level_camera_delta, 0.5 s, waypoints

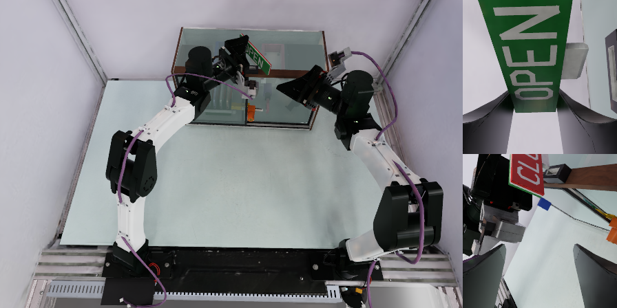R 140 635 583, -73 5 69, 47 77 44, 68. L 28 599 722, 80 -4 60, -7 99 15, 42. Camera 955, -2 86 51, 100 2 0

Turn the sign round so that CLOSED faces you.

R451446481456436530501 L479467453501563503458
